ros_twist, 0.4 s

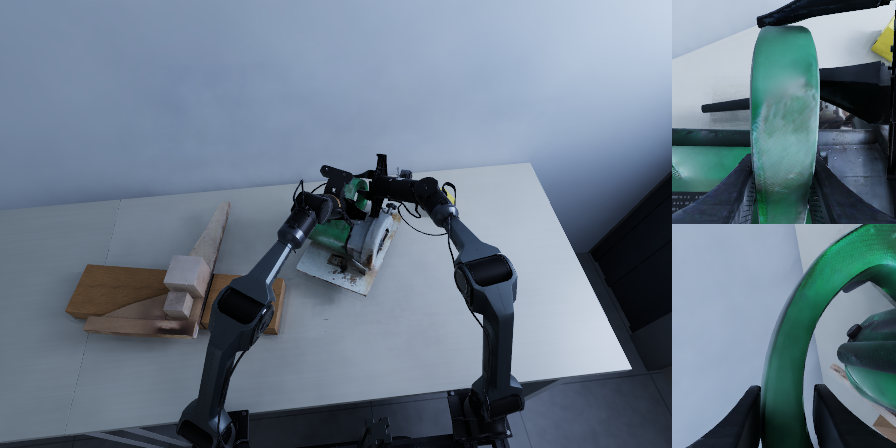R 562 -78 204, 59 67 -46, -73 19 -66, 30. L 495 -37 198, 53 -38 -76, -51 -86 7, 29. Camera -125 32 1053, 55 -4 -83, -9 -100 -2

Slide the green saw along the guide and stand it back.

right_twist: {linear: {x: 0.009, y: 0.024, z: -0.086}, angular: {x: -0.18, y: 0.12, z: 0.00}}
right_gripper: {position: 0.000}
left_twist: {linear: {x: 0.009, y: 0.023, z: -0.090}, angular: {x: -0.18, y: 0.12, z: -0.02}}
left_gripper: {position: 0.000}
